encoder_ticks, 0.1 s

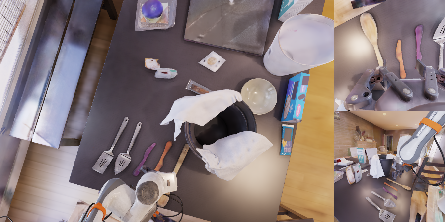R joints 135 14 -122 -161 23 155 2, 385 46 131, 6 -2 -100, 18 98 -1, 68. Camera 519 72 1431, 10 5 -99, 47 -88 0
3579,2212,663,217,2310,3814,2075,68

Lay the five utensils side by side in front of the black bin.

3608,2268,616,269,2336,3667,2047,89
